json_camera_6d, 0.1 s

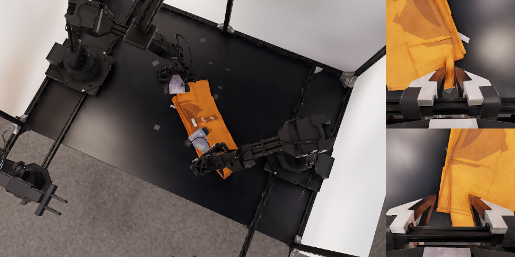R 53 113 1260, -14 4 99, 79 -59 14, 55. L -61 -157 1320, 2 50 87, -100 8 -3, 12. Camera 1281, 0 -25 -97
{"right": {"position": [0.053, 0.113, 1.260], "rotation": [-0.591, -0.805, -0.052, 0.794, -0.592, 0.137], "gripper": 0.055}, "left": {"position": [-0.061, -0.157, 1.320], "rotation": [0.079, 0.864, -0.496, -0.997, 0.076, -0.026], "gripper": 0.012}}

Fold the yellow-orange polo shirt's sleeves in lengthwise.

{"right": {"position": [0.051, 0.112, 1.255], "rotation": [-0.593, -0.803, -0.059, 0.790, -0.595, 0.146], "gripper": 0.056}, "left": {"position": [-0.061, -0.157, 1.319], "rotation": [0.079, 0.864, -0.497, -0.997, 0.076, -0.026], "gripper": 0.000}}
